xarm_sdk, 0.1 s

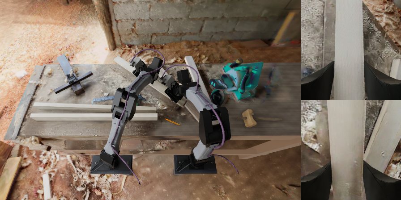R 379 -129 73, 39 36 -85, 78 -62 9, 45. L 546 85 83, 62 58 -53, 76 -61 23, 46. Camera -98 6 953, 46 1 -89, 0 -100 -1
right.set_servo_cartesian([379.0, -128.5, 72.6, 173.6, -31.4, 55.1])
right.set_gripper_position(441)
left.set_servo_cartesian([546.3, 85.4, 82.7, 156.6, -55.0, 71.0])
left.set_gripper_position(449)

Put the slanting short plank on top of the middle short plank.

right.set_servo_cartesian([356.6, -154.5, 73.3, 172.2, -30.4, 50.6])
right.set_gripper_position(0)
left.set_servo_cartesian([544.8, 43.9, 81.6, 154.9, -53.3, 67.4])
left.set_gripper_position(0)
